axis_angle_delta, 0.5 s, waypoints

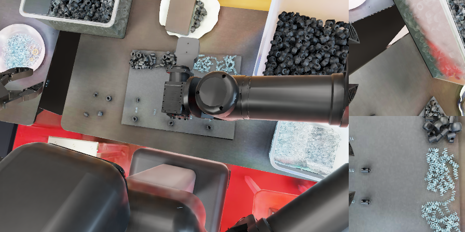R 276 -75 89, 4 0 -100, 6 -100 0, 44. L 264 391 114, 56 -39 -73, -58 -82 -1, 50. Camera 181 -170 850, 7 18 -98, 19 -97 -16

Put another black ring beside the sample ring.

right position: 0.0 -0.8 3.3; rotation: 0.14 -0.97 0.20 1.7; gripper: 9.4
left position: -0.1 -1.8 -0.4; rotation: 0.40 0.57 -0.72 6.4; gripper: 3.0
